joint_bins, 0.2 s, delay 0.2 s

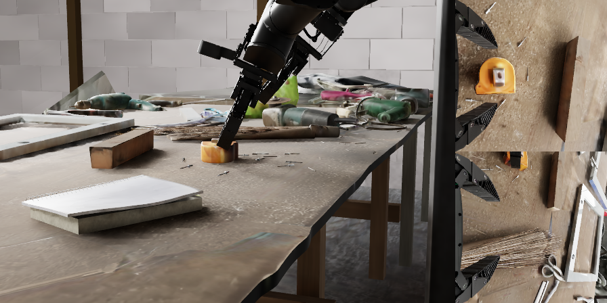R joints 44 -29 -5 -115 -24 26 2, 261 -329 99, 63 11 -77, 17 -99 0, 105. L joints -12 1 -64 -69 68 7 67, 292 -67 25, 40 8 -91, 19 -98 0, 105. Camera -23 1308 243, 21 -96 -16, -98 -21 0

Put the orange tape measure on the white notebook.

125 125 126 131 126 134 130 255 128 128 128 128 128 128 129 120
